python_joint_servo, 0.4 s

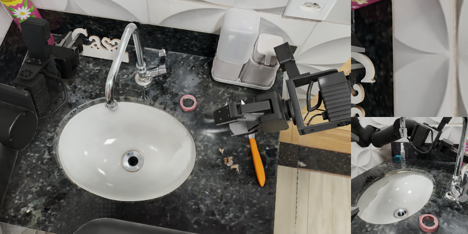R joints -69 -48 79 -84 -141 68 0, 377 -50 151, -24 86 -44, 14 -42 -90, 88. L joints -2 27 2 -110 32 43 9, 564 337 76, 91 -1 -41, -1 -100 0, 16. Camera 145 3 753, 36 7 -93, 18 -98 0
right.servo_j([-1.199, -0.830, 1.380, -1.457, -2.465, 1.195, -0.005])
right.gripper.move(0.088)
left.servo_j([-0.028, 0.477, 0.041, -1.927, 0.557, 0.747, 0.154])
left.gripper.move(0.016)

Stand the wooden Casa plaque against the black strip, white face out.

right.servo_j([-1.199, -0.830, 1.382, -1.458, -2.465, 1.195, -0.004])
left.servo_j([-0.078, 0.472, 0.027, -1.891, 0.558, 0.774, 0.159])
left.gripper.move(0.002)
